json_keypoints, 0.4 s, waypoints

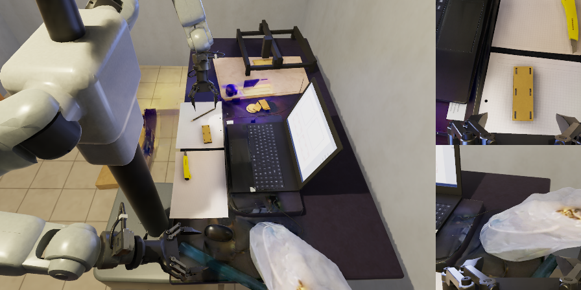R 301 -331 202, 80 22 -56, 27 -96 1, 89. L 263 298 108, 9 -43 -90, -98 -17 -1, 88. Camera 345 -538 901, -2 62 -78, 100 3 0
{"right": {"points": [204.9, -357.3, 269.4, 285.8, -278.3, 201.6, 315.3, -383.7, 202.2]}, "left": {"points": [252.4, 350.1, 216.2, 209.6, 288.8, 107.9, 315.8, 307.6, 109.0]}}

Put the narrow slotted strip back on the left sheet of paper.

{"left": {"points": [250.5, 349.5, 216.4, 206.1, 288.5, 108.2, 313.8, 307.7, 108.5]}}
